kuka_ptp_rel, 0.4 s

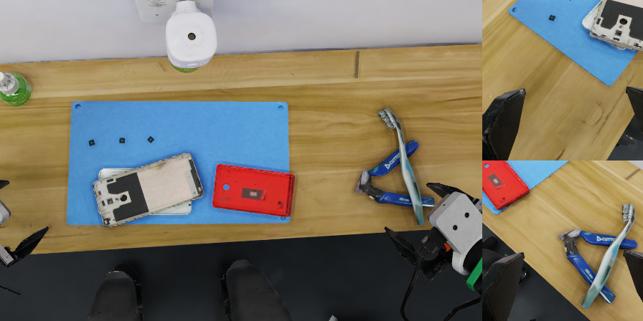R joints 17 -48 -16 3 16 5 56, 216 -270 110, 56 50 -66, 71 -70 7, 80. L joints 2 45 6 17 -7 -5 -57, 214 258 66, 51 -52 -69, -74 -67 -5, 80. Camera 144 9 864, 18 -6 -98, 1 -100 6

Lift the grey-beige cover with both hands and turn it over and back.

R: PTP_REL {A1 -8.54, A2 -2.15, A3 11.58, A4 -8.74, A5 -6.49, A6 8.27, A7 -0.48}
L: PTP_REL {A1 -1.68, A2 1.14, A3 -3.75, A4 -8.50, A5 2.32, A6 8.29, A7 -0.13}
